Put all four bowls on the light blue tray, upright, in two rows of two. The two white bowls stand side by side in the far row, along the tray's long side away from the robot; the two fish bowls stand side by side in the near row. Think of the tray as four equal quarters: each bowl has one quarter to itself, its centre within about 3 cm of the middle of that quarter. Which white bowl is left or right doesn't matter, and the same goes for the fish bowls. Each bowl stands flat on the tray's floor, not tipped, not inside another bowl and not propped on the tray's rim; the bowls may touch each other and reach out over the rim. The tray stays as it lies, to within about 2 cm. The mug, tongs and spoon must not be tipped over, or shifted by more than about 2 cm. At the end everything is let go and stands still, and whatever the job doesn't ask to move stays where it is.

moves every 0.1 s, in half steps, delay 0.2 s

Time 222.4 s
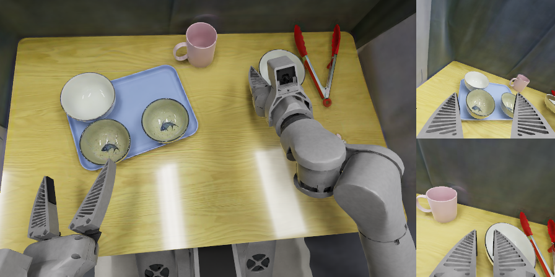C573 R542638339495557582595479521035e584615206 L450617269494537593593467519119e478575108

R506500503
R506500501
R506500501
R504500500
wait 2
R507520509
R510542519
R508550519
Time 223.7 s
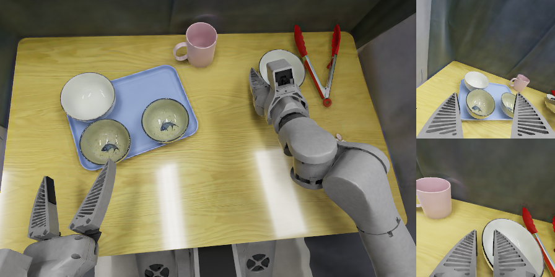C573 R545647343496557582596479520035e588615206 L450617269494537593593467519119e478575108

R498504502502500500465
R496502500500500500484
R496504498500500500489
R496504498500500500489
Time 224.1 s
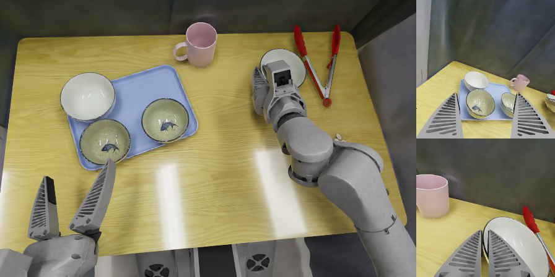C573 R545649345496557582596478520011e589615206 L450617269494537593593467519119e478575108

R496504498500500500489
R492484495500498500490
R490466495
R475452492500494502490
R463446491500492502490e494496522
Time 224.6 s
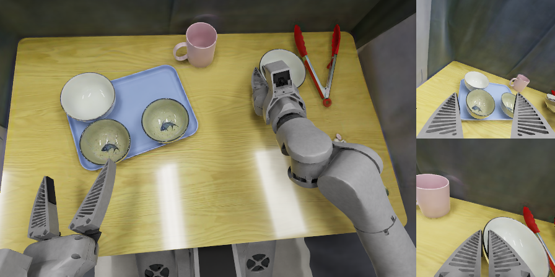C573 R545648344496557582595478520011e588615206 L450617269494537593593467519119e478575108

R465460491500492500490
R474472496
R476486494502496502490
R478488496
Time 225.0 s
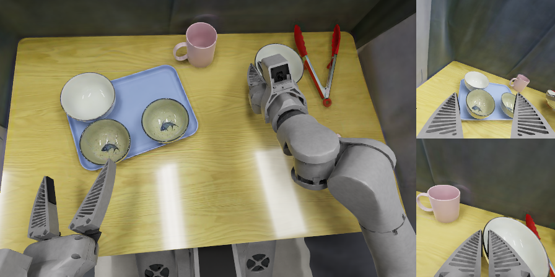C573 R540640342492557582594478525011e587614209 L450617269494537593593467519119e478575108

R482490496
R484492495500496500490
R484492495e507496509
R484492497
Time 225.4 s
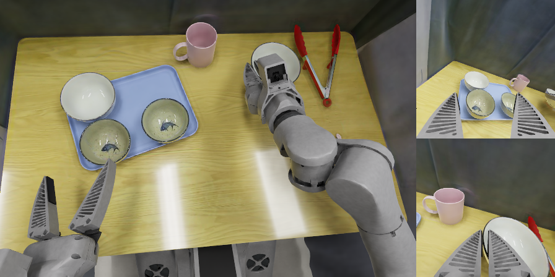C573 R537639341491557582594478526011e586614209 L450617269494537593593467519119e478575108

R490488501
R492490501
R492494499
R492496499
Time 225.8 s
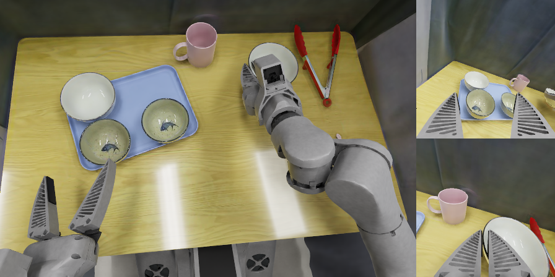C573 R535638340490557582594478527011e586614210 L450617269494537593593467519119e478575108

R494496499
R496496500
hold
hold
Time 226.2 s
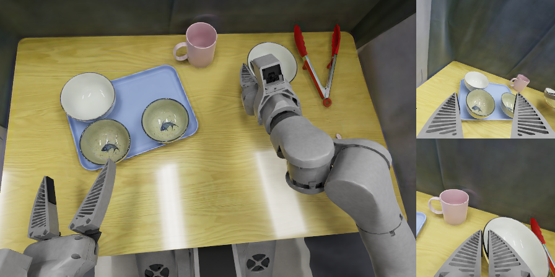C573 R534638340490557582594478527011e586614210 L450617269494537593593467519119e478575108

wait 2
R475494492500492500490
R447486481500488500490
R438486477500486500490
R436486478500486500490
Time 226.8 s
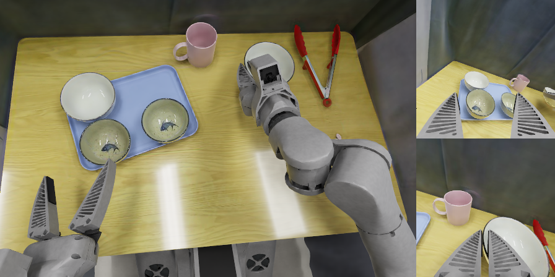C573 R531637339487557581593478530011e586614211 L450617269494537593593467519119e478575108

R435488480500484498490
R431488480500482498490
R433490480500484500490
R433490482500484500490
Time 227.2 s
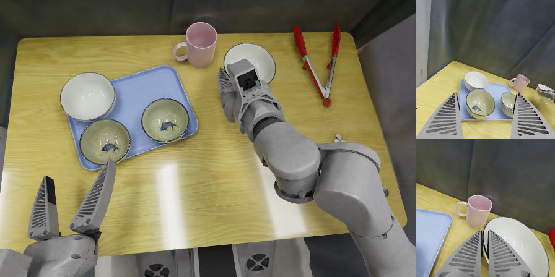C573 R518635334479557579589477540011e584613213 L450617269494537593593467519119e478575108

R433492482500482500490e504490526
R435494484500482498490e507488533
R440492493502484498490
R438492497502484498490
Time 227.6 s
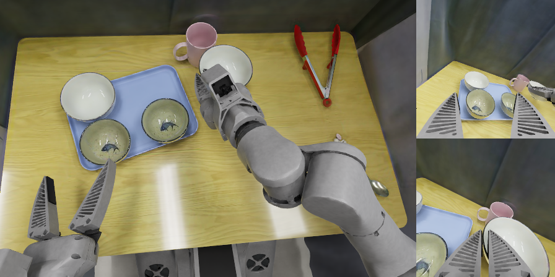C573 R503634329469558576583477551011e583612217 L450617269494537593593467519119e478575108

R436494497500484498490
R438492501502484500490
R436492502502484500490e502476546
R439494509502486498490e500472550
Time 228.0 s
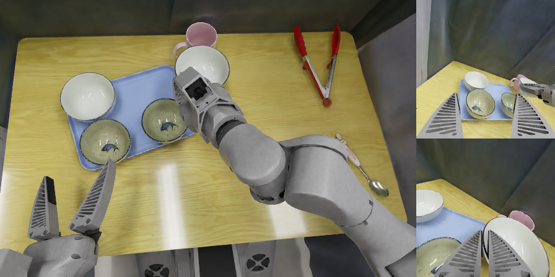C573 R490634326461558571576476561011e582609223 L450617269494537593593467519119e478575108

R440494515502486498490
R437496513502486500490
R437504513502488500490
R439512513502490500490
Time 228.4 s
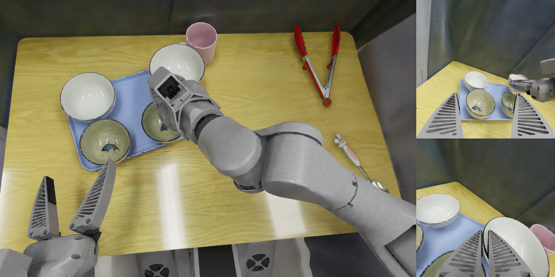C573 R476634325453559566568476570011e581605231 L450617269494537593593467519119e478575108

R445524507502490502490
R453534504502492502490
R472540502502494500490
R484538501500496500490
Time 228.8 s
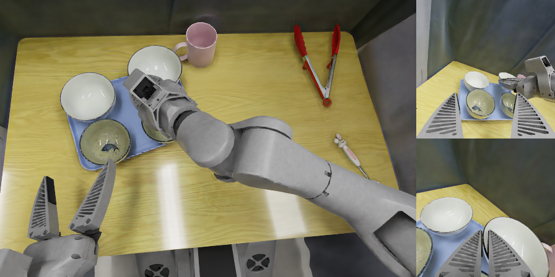C573 R464639325448559562562476575011e578603235 L450617269494537593593467519119e478575108

R496532504
R501526508
R501518506
R504512502
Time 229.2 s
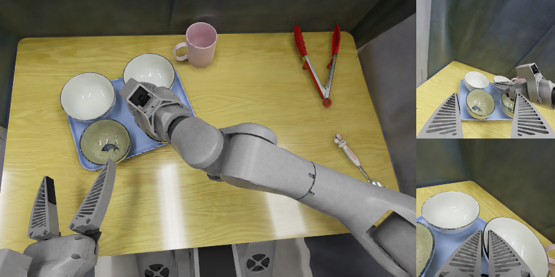C573 R460646325446559560560476577011e577603234 L450617269494537593593467519119e478575108

R504506502502500500519
R504506502502500500519
R502504500500500500517
R502506498
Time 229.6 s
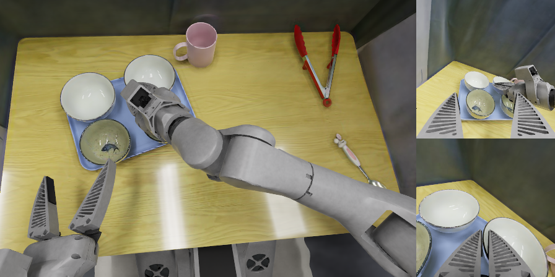C573 R461647326446558561560476576019e578603234 L450617269494537593593467519119e478575108

R502508498
R504506500
R504504500
R504488494
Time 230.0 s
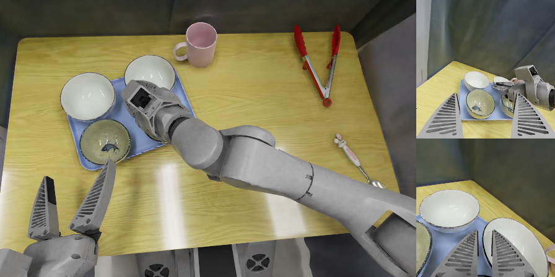C573 R460648325446558560560476577029e578603234 L450617269494537593593467519119e478575108

R507472489
R508452479
R511442471
R506462478
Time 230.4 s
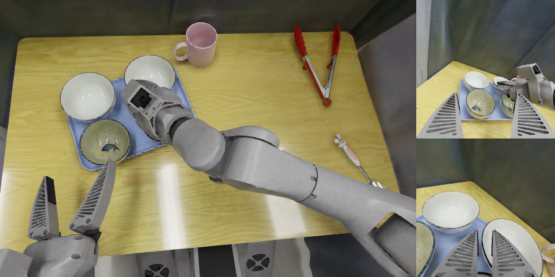C573 R461644324446558561560475576029e578603234 L450617269494537593593467519119e478575108

R501488490
hold
hold
hold
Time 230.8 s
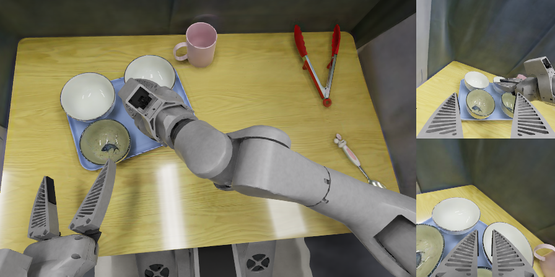C573 R463638321446558561559475577029e579603234 L450617269494537593593467519119e478575108

R511484487504500504540
R522470474509500509540
R529466468511500511540
R533466471511500509540
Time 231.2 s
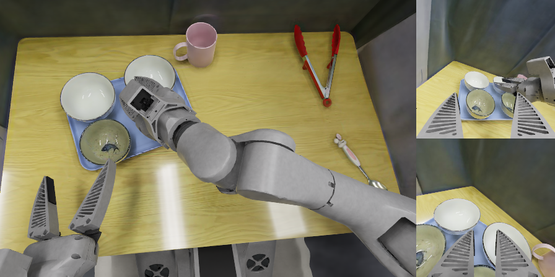C573 R464636319445556562560475576055e581604232 L450617269494537593593467519119e478575108

R535466471509502507540
R535466471509502507528
R531468471507500507514
R532468473507500507505
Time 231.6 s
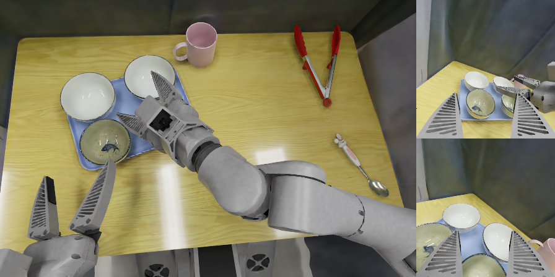C573 R469629312441548565561474575111e591607226 L450617269494537593593467519119e478575108

R521480484506502504500
R508496497
R502498502
R500496504
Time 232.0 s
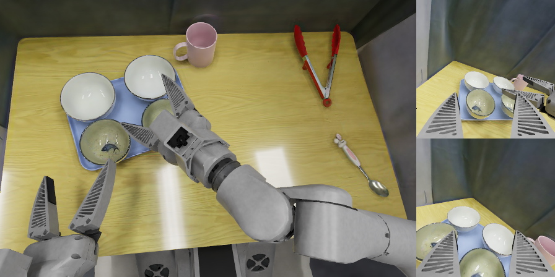C573 R474624307440544567562473574119e598607221 L450617269494537593593467519119e478575108

hold
hold
hold
hold
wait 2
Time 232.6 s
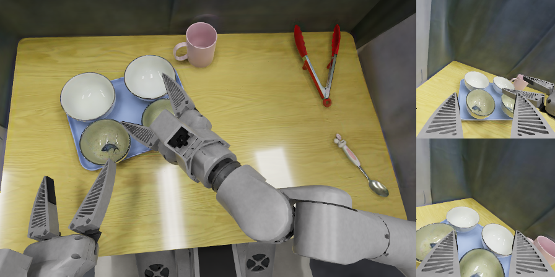C573 R474624308440543567563473573119e598607221 L450617269494537593593467519119e478575108

hold
hold
hold
hold
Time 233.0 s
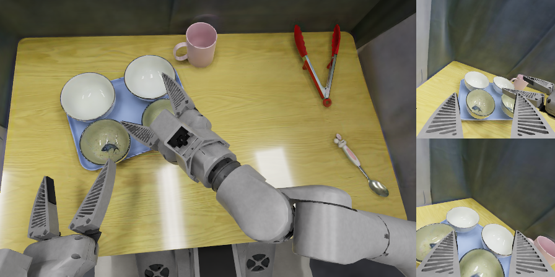C573 R474624308440543567563473573119e598607221 L450617269494537593593467519119e478575108

hold
hold
hold
hold
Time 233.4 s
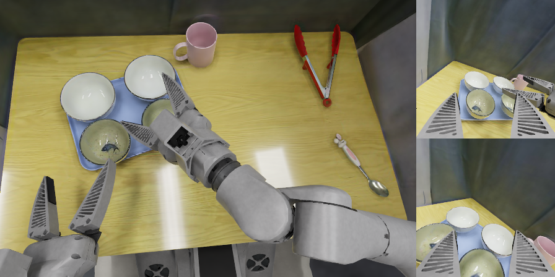C573 R474624308440543567563473573119e598607221 L450617269494537593593467519119e478575108

hold
hold
hold
hold
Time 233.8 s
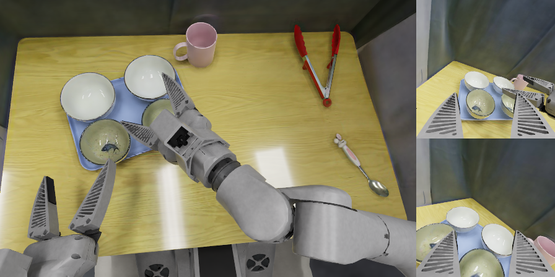C573 R474624308440543567563473573119e598607221 L450617269494537593593467519119e478575108

done
